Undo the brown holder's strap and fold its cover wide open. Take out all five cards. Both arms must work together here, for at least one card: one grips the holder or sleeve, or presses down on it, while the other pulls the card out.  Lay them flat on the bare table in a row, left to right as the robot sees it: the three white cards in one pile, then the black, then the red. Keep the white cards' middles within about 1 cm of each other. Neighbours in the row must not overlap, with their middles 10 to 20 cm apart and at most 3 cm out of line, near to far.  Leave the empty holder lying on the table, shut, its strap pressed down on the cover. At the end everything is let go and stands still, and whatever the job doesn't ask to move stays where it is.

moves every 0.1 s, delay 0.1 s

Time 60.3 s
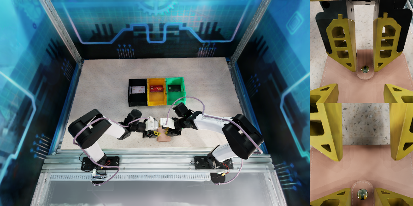C560 R515729334438579496498503600020 L508726334590544501501501400040

R501500503502501499490 L496507497
R501500503 L496506497
R501500504502501499504 L496505497
R501500504 L496506497
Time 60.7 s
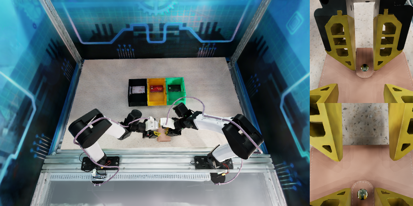C560 R515729334438579496498503600020 L508727334590545501501500400040

R501500504502501499490 L496505497
R501500503 L497505497
R501500504502501499504 L497505497
R501500503 L496505497
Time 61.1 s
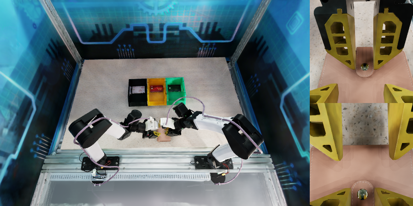C560 R515729334438579496498503600020 L508727334590545501501500400040

R501500503 L496505497
R501500503502501499490 L496505497
R501500504 L496504498
R501500504502501499504 L496504498
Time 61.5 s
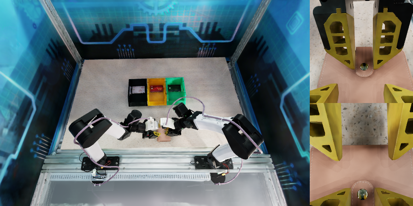C560 R515729334439579496498503600020 L508727334589545501501500400040

R501500503 L497503498
R501500504 L498503499
R501500504502501499490 L498503499
R501500504 L498503499
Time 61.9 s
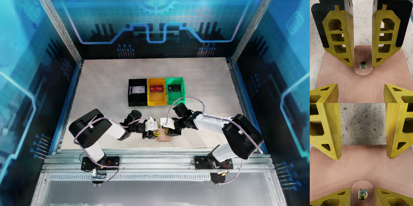C560 R515729334439579496498503600020 L508727334589545501501500400040

R501500503502501500504 L498503499
R501500503 L498503499
R501500503 L498502499
R501500503502501499490 L498501499
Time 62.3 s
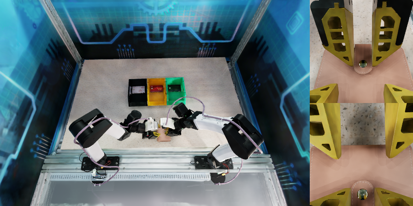C560 R515729334438579496498503600020 L508728333589545501502500400040

R501500503
R501500503502501499504
R501500503
R501500503
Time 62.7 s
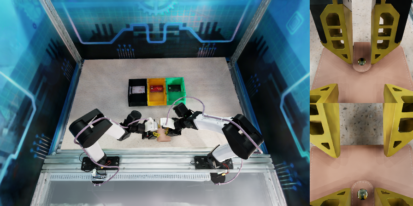C560 R515729334439579496498503600020 L507728333589546501502499400040

R501500503502501500490 L500501500
R501500504 L500503500499500501500
R501500503502501500504 L499504500
R501500503 L499506499498500502500
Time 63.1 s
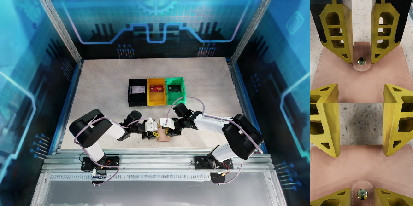C560 R515729334439579497498503600020 L507729333589546501502499400040

R501500503 L499507499
R501500504502501500490 L499508499498500502500
R501500503 L499506499
R501500503502501499504 L500504500
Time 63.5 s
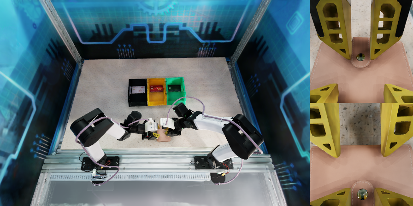C560 R515729334439579497498503600020 L507730333589547501502498400040

R501498502501501505500 L499504500
R501496500500500510500 L499504500
R501495499499500516490 L499503499
R501493499498500519490 L499503499
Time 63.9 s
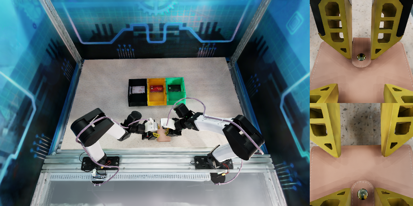C560 R515729334432573498498501600020 L507730333589546501502498400040

R502493500498499522504 L499504499
R502492499498499523500 L499504499
R502492499499499523490 L499504499
R501492499498499522490 L499504499
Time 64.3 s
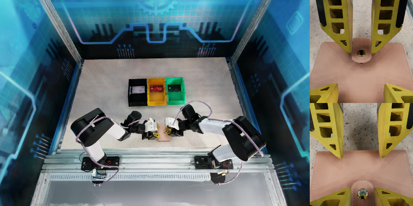C560 R516727334418557498498501600020 L507730333589546501502499400040

R500494499498499516504 L499504499
R499495499498499510500 L499504499
R499496499498499505490 L499503499
R499497499498499503490 L499504499
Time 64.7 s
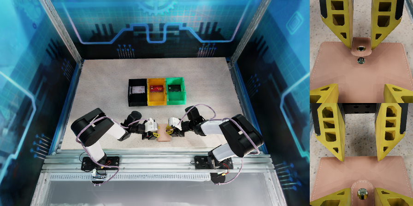C560 R517727334413550498499501600020 L507730333589546501502499400040

R499497499498499503504 L499504499
R500497499498499503500 L499503499
R499497499498498503500 L499503499
R499497499498498503490 L499503499
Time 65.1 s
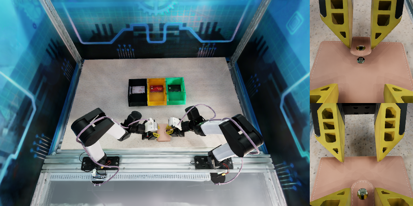C560 R517727334413550498499501600020 L507730333589546501502498400040

R499497499498498503490 L499503499
R499497499499499503504 L499503499
R499497499499499503500 L499503499
R499497499499499503500 L499503499
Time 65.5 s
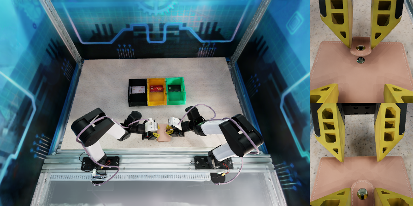C560 R517727334413549498499501600020 L507730333589546501502498400040

R499497499498498503490 L499502499
R499497499498498503490 L499502499
R499497499498498502504 L499502499
R499497499498498502500 L499502499
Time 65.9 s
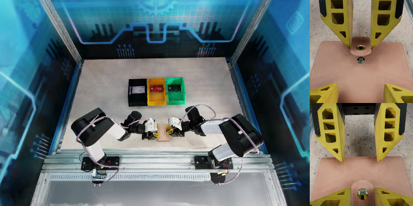C560 R517727334413549498499501600020 L507730333589546501502498400040

R499497499498499502490 L499502499
R499497499498498502490 L499502499
R499497499499498502504 L499502499
R499497499498498502500 L499502499
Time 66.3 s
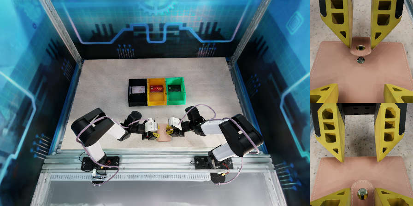C560 R517727334413549498499501600020 L507730333589546501502498400040

R499497499498498502500 L499502499
R499497499499499502490 L499502499
R499497499498499502490 L499502499
R500497499498498502504 L499502499
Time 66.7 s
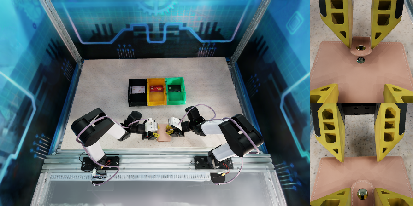C560 R517727334413549498499501600020 L507730333589546501502498400040

R499497499498498502500 L499502499
R499497499498498502540
R499497499498498502540
R499496499499498503529
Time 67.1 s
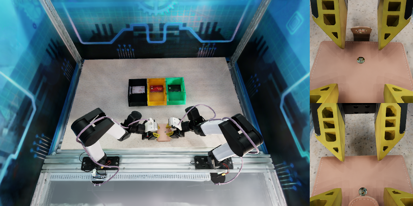C560 R517728333413550498499503600060 L507730333589546501502498400040

R499494500500498503507
R498494500500498503500
R498494500500498503500
R498494500500498503500
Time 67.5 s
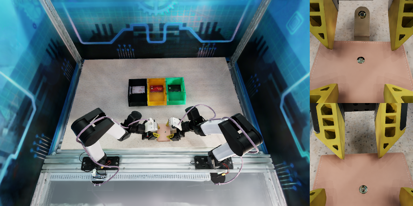C560 R517728334413550498499503600065 L507730333589546501502498400040

R498494500500498503500
R503494500501498502500
R507494500501498501500
R511494499501498500500 L494493500
R511492499503497500500 L487485500499500502500
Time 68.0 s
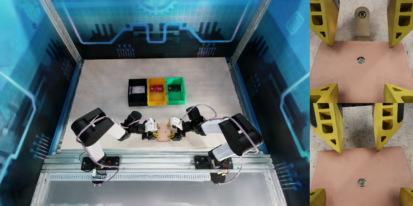C560 R519729334414551499501504600065 L507730333588547501502498400040

R512492498502496499500 L474481498500501503500
R511492498502496499500 L464479499501501503500
R508492498502496500500 L467481498502502501500
R508492499504496501500 L465487494502504501500
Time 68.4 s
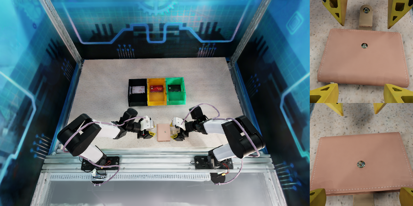C560 R524730333417555498502506600065 L497725334585553503506496400040

R509493501504496502500 L463491491502506501500
R509493502505496502500 L463491492502506501500
R504495502505495503500 L467490491503507500500
R499496501505495504500 L474491490503507499500
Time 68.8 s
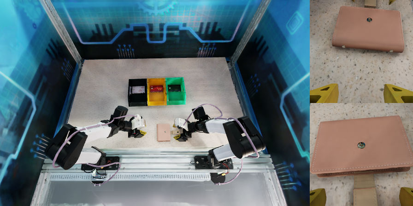C560 R528732333418558499502505600065 L484725334581558502508494400040

R496498501504495505500 L479489493504507498500
R496497501503496505500 L487486497506507496500
R495495502504496506500 L491484500507506495500
R495495502504497505500 L495483504508506494500
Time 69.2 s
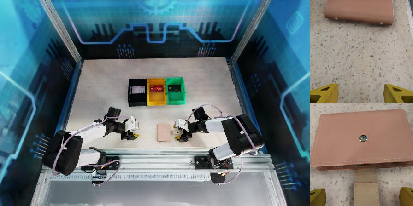C560 R528733333419558498501505600065 L476727330578562498506490401040

R494495501503497505500 L496482506509505494500
R495496501503497505500 L497482507509504494500
R495496500502497505500 L500482507509504493500
R495497499502497504500 L500482508509504493500
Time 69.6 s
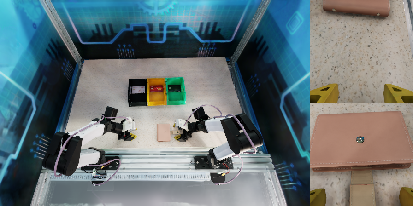C560 R528733334418557499500503600065 L473727330578563498504491401040

R495498498501497504500 L500482509509503493500
R495499497501497504500 L500482510509503493500
R496499497501498503500 L502482510509503493500
R496498496500498503500 L504482510509503493500
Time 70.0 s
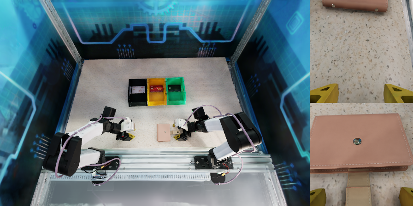C560 R527733335417556499500501600065 L471726329578563497504491400040

R497498495500498502500 L506482510508503493500
R497498495499498502500 L506483511508502493500
R497498495499498502500 L506483511508502493500
R497498495500498502500 L506484511508502493500
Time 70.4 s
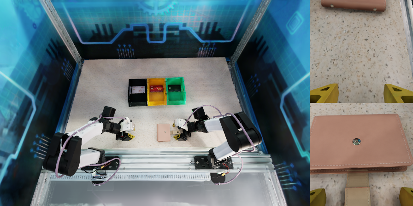C560 R527733335417556499500501600065 L471726329577563497503491400040

R497498495500498502500 L506484511508501493500
R497498495499498502500 L507483512508501493500
R497498495499498502500 L507483512508501493500
R497498495 L507484512508501493500
R497498495500498502500 L507483512508501493500
R497498495500498502500 L507483512508501493500
R497498496 L507483512508501493500
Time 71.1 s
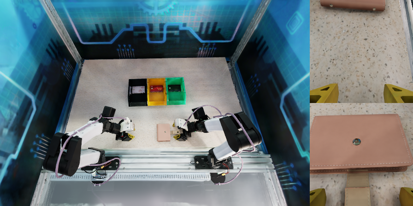C560 R527733335417556499500501600065 L471726329577563496503491400040

R497498496 L506483512508501493500
R497498496 L506484512508501493500
R497498496 L506485511508501494500
R497498496 L505487510507501494500
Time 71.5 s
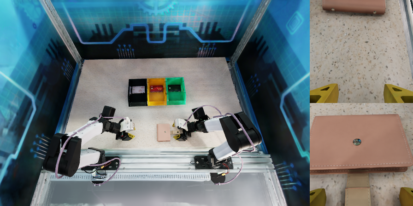C560 R527733335417556499500501600065 L471725330578562497502492400040

R497498496 L505488510507501494500
R498498496 L505488510507501495500
R498498497 L505489510507501495500
R498498497 L504489510507501495500
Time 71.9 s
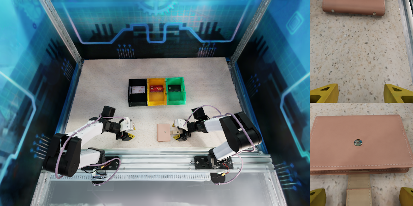C560 R527733335417556499499501600065 L472725330579562497502492400040

R498498497 L504489510507501495500
R498498497 L504489510507501495500
R498498497 L504489510507501495500
R498498497 L505489510507501495500
R499498497 L504490509506501496500
R499498498 L504491508506501496500
R499498498 L504491508506501496500
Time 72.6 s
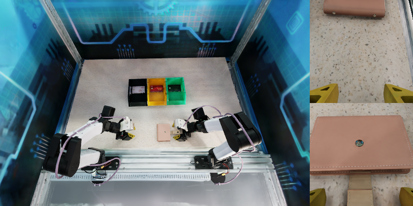C560 R527733334417556499499501600065 L472724330579561497502492400040

R499498498 L503492508506501497500
R499498498 L503492508506501497500
R496498497 L503492508506501497520
R493498497 L503492508506501497520
R490498498 L503493507505500497510
R490498500 L503493507505500497500
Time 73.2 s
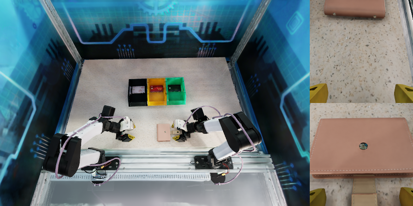C560 R525733333416555497497502600065 L472724330579561497502493400059

R491499503 L503493507505500497500
R492499505 L503493507505500497500
R494498507 L503493507505500497500
R496497507 L503494506504500497500
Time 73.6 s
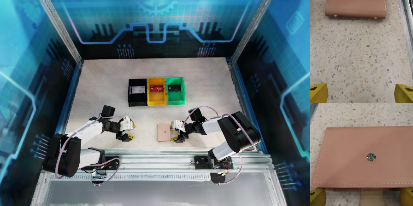C560 R522733331416554495496504600065 L472723331580560499502496400059

R496493508 L502495505503500498500
R496490508503501499500 L501497503
R493485509503501499500 L501498502
R490481510503501499500 L501498502
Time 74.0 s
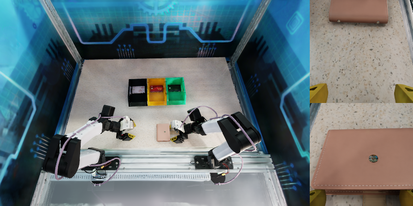C560 R521732331416554493496505600065 L472723331581559499501497400059

R486477511504502500500 L500499502
R483475512504503500500
R480473512504503499500
R477471513503503499500
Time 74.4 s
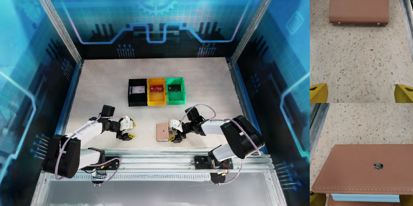C560 R516726330416554492494505600065 L472722331581559499501497400059

R471471514503504499500
R468474513503505499500
R463481513503505499500
R459486515504506500500
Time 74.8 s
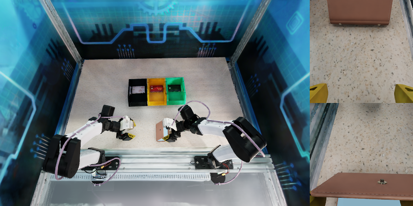C560 R508722328417555490492506599065 L472722332581559500502497400059

R457495519505507501500
R457501520506507501500
R461503522507507503500
R463501524508507504500
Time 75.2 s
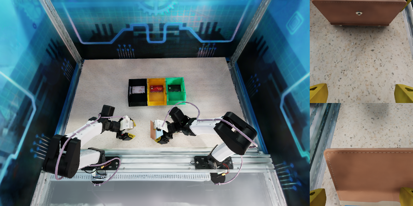C560 R497727327419558488492509599065 L473722332581559500502498400059

R469498524509507505500
R472496523509506506500
R487478523509505506500
R500464522508505505500
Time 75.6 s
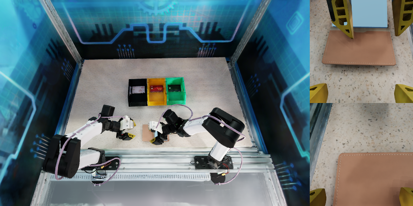C560 R492730328419558490493508599065 L473722332581559500502498400059

R502463520507505505500
R514464519507504505500
R526474516506503503500
R538479513504502501500
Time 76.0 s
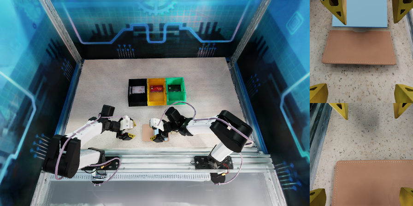C560 R498721332417555496499505600065 L473722332581559500502498400059

R531485505504499501500
R532492501503497501500 L511498500
R536499499502497500500 L521495500500500501500
R530499500502498500500 L519496500
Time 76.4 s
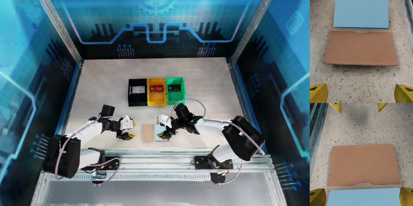C560 R507720333417556497500505600065 L475721332582558499500497400059

R523497499504497501500 L525499503500498506500
R518496498504496502500 L532501507501496509500
R518498499504496502500 L535502507502496510500
R515498501504498502500 L532506510502493510500
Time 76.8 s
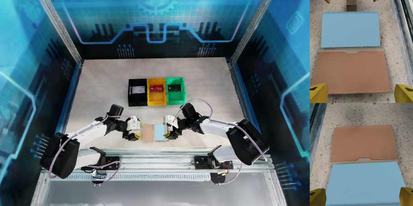C560 R515722333417556497500505600065 L487720329579561493495496400059

R510497500504497502500 L525509513501491510500
R507496500504497502500 L523508513502492509500
R506495502504498502500 L520506513503493508500
R505495502504499502500 L515505511503493506500
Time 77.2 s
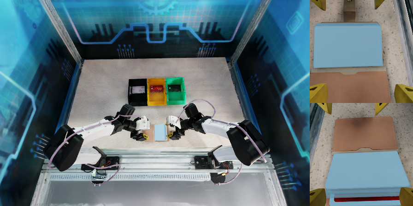C560 R517722333417556496498505600065 L494722330574567494497495400059

R505495502503499502500 L512507510503494505500
R504495502503499502500 L509508509503494505500
R504494503504499502500 L509508508503495505500
R504494502504499502500 L509506508504496504500
